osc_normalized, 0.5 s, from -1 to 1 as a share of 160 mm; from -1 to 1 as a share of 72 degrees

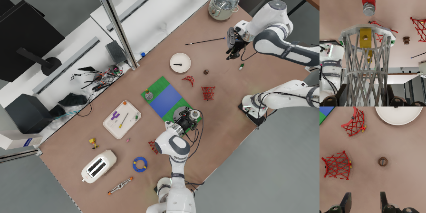R 438 -459 348, -1 13 -99, 69 -72 -10, 42. L 305 -8 316, -7 -87 -50, 100 -8 0, 53. Camera 409 205 1181, 10 -9 -99, -68 -74 0

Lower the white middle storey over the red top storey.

[0.000, 0.000, 0.000, 0.000, 0.000, 0.000, 0.01, 0.002, 0.006, -0.016, 0.001, -0.003, -0.002, 0.69]
